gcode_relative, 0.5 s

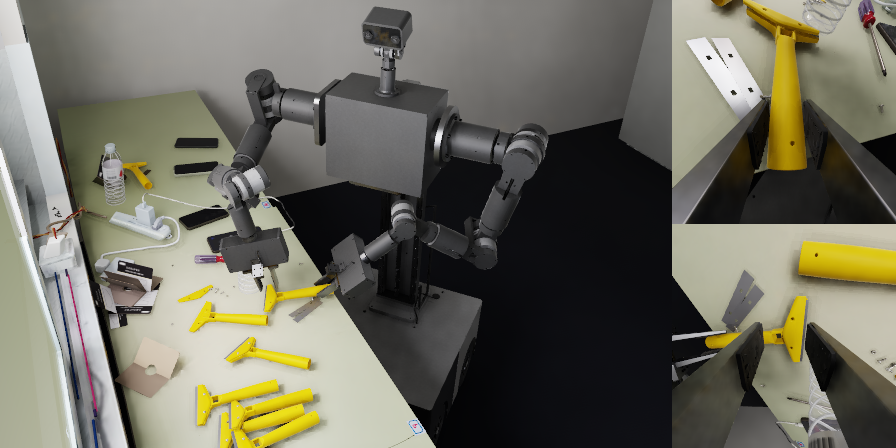R 483 -154 87, -15 18 -97, 42 -88 -23, 35. L 372 -52 23, 28 -67 -69, -77 -59 26, 27. Base. Camera 1702 624 1258, -75 -35 -56, -43 90 0

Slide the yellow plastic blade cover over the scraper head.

T1 G91 G1 X0.0 Y0.0 Z0.0 A0.0 B0.0 C0.0 S34.1
T2 G91 G1 X-1.8 Y0.6 Z2.9 A0.2 B0.3 C-0.4 S38.0
